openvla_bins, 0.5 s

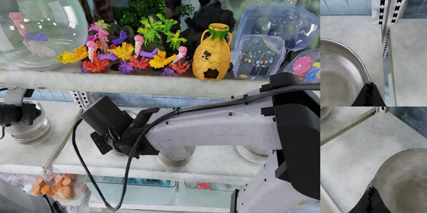R -168 79 511, -50 4 87, 74 -49 45, 2. L -432 23 569, 4 1 100, 100 7 -4, 4. Camera 555, 2 -73 -68

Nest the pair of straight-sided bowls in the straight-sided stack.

126 139 138 124 128 128 0 128 128 128 128 128 128 0
